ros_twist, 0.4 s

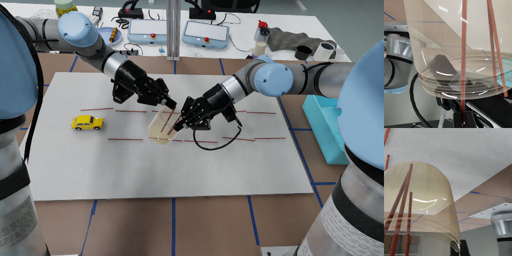R 429 -16 170, -33 80 -50, -92 -38 0, 4. L 476 4 219, -48 -82 -30, 87 -43 -23, 7. Camera 4 2 711, 61 -9 -79, -5 -100 7

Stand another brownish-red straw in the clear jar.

right_twist: {linear: {x: 0.000, y: 0.000, z: 0.000}, angular: {x: 0.00, y: 0.00, z: 0.00}}
right_gripper: {position: 0.000}
left_twist: {linear: {x: 0.018, y: 0.032, z: 0.026}, angular: {x: 0.53, y: -0.18, z: 0.14}}
left_gripper: {position: 0.018}
